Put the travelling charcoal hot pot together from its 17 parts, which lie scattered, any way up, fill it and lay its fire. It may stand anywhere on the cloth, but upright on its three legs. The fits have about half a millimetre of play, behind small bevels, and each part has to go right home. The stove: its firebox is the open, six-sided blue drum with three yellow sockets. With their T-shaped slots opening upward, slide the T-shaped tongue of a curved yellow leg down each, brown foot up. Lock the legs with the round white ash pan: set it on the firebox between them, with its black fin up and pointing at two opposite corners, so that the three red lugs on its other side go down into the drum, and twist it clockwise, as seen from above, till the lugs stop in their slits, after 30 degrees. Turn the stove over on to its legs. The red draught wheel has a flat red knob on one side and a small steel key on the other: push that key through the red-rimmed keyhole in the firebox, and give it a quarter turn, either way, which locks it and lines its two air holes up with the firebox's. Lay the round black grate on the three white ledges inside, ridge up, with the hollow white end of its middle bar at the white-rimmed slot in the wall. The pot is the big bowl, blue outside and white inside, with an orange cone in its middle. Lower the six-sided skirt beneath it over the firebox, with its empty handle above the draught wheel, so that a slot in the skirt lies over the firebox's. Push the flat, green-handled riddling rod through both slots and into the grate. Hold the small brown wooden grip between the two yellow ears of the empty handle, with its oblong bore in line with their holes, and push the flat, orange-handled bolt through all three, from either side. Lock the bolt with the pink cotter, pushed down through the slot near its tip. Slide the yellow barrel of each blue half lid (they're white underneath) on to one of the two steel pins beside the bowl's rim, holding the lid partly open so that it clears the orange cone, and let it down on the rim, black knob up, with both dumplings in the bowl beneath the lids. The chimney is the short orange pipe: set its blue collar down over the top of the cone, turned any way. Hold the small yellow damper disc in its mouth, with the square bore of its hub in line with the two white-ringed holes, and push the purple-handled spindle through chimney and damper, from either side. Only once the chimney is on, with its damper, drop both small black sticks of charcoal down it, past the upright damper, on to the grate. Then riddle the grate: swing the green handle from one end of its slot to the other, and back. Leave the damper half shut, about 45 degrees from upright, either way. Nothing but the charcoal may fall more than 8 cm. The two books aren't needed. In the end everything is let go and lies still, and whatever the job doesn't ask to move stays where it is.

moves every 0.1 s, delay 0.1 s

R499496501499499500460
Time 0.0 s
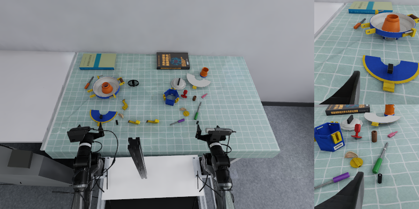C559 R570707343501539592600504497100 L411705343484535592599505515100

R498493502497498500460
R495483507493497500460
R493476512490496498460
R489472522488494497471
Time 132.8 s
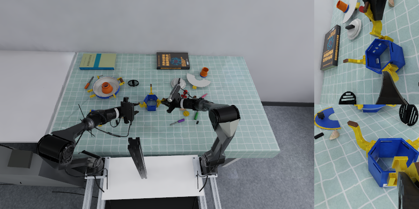C559 R509712385422550538545501590009 L475703368568551553500572430037

R502508503 L522520502485493489500
R501507503 L518518501488494491500
R501505502 L515516501490495493500
R501504501 L512514500492496495500
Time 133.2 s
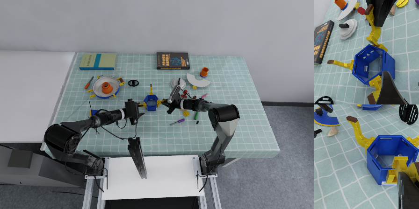C559 R509714385423550539544499590009 L482708368570551551515559421037

R500504501 L510513500494497496500
R501504501 L509512500494497497500
R501504501 L508511499495498498500
R500503501 L508511499495498498500
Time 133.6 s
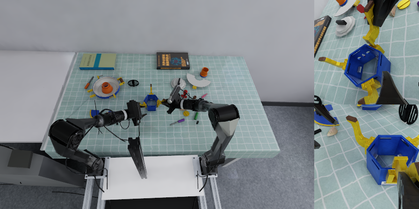C559 R509714385423550539544499590009 L484711368570551550521553418037

R500503501 L507511500495498498500
R500503501 L506510500496498499500
R500503501 L505506500
R500503501 L504504500
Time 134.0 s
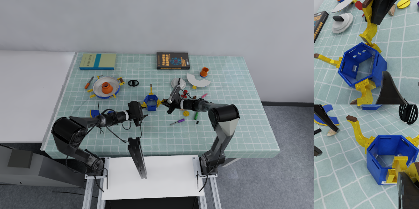C559 R509714385423550539544498590009 L486714368569552550524549416037

R500503501 L502504500
R500503501 L502504500
R500502501 L502504500
L502504500
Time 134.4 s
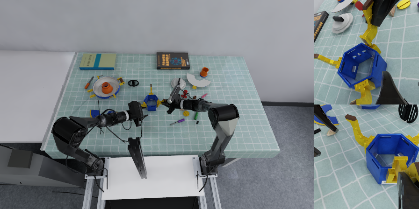C559 R510715385423550539545500589009 L486714368569552550524548416037

L502504500
L502504500
L502504500
L502504500
L502504500
L502503500
L502502500
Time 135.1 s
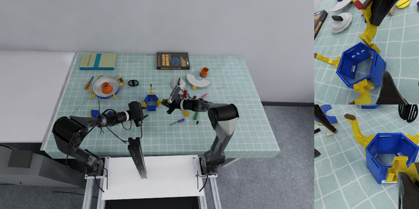C559 R510715386423550539545500589009 L486715368569553550524548416037

hold
hold
hold
hold
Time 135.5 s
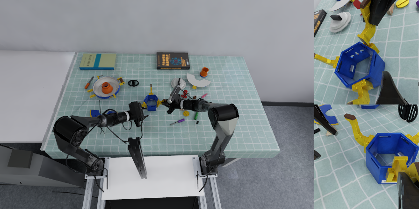C559 R510715386423550539545500589009 L486715368569553549524548415037

hold
R500500500
R500501500
R500502500
R501503500
R501504500
R500504500
R500504499
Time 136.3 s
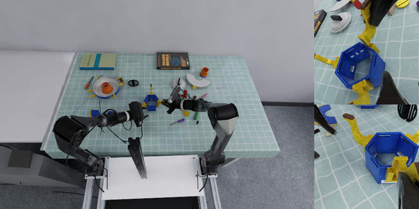C559 R510716386423550539546501589009 L486715368569553549524548415037

R500504499
R500504499
R500504498
R500504498
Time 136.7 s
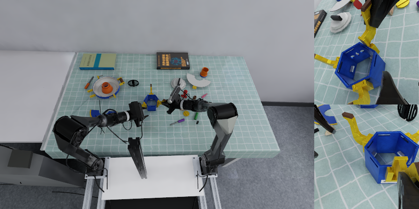C559 R510717386423550539546501589009 L486715368569553549524548415037

R500503498
R500503498
R501504498
R501504498
R500503498
R500503498
R501504498
R501503498
R500503498
R500503498
R501503498
R501504498
R500503498
R500503498
R500504498
R500503497
R499502497
R499501497
R500500497
R500498498
R500497498
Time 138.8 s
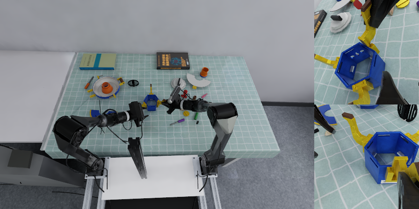C559 R510717386422549540546501589009 L486715368569553549524548415037

R500497498
R501496498
R501497498
R501498498
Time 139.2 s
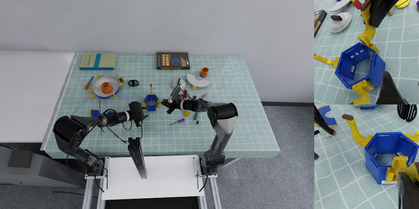C559 R510716386422549539546502589009 L486715368569553549524548415037

R500499498
R500499498
R500499498
R501499499
R501499499
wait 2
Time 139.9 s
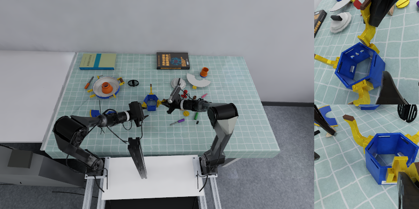C559 R510716386422549539546502589009 L486715368569553549524548415037

R500500499
R500500499
R500502499
R500503499
R500504499
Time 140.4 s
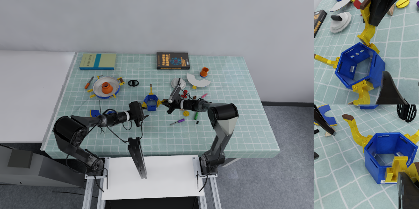C559 R510716386423550540546501589009 L486715368569553549524548415037

R500505499
R500506499
R500507499
R500507499
R500506499
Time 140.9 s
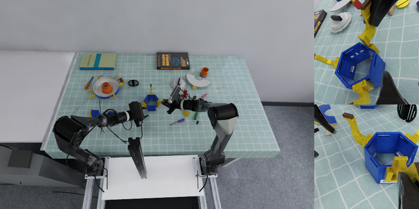C559 R510716386423550540546500589009 L486715368569553549524548415037

R500505499
R500505499
R500504499
R500503499
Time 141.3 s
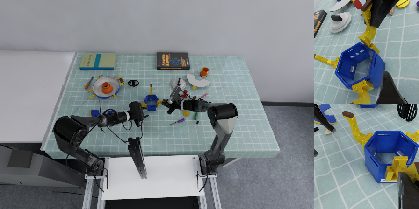C559 R510717386423550540546500589009 L486715368569553549524548415037

R500503499
R500503499
R500503499
R500503499
R500503499
R500503500
hold
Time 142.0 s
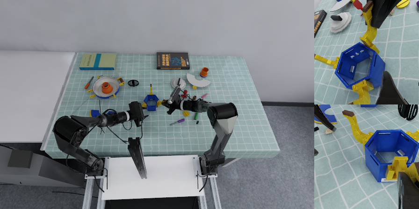C559 R510717386423550539546500589009 L486715368569553549524548415037

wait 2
R500501500
R500502500
R500504500
R500505500
